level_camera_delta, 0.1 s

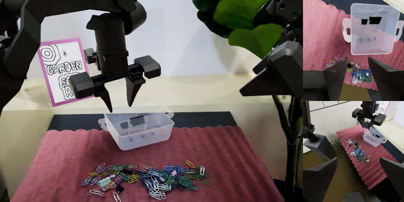R 154 191 449, -67 67 33, 45 0 89, 86. L -70 337 645, 6 99 12, 91 -11 41, 41. Camera 462, 0 45 89, 100 0 0

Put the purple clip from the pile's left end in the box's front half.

done
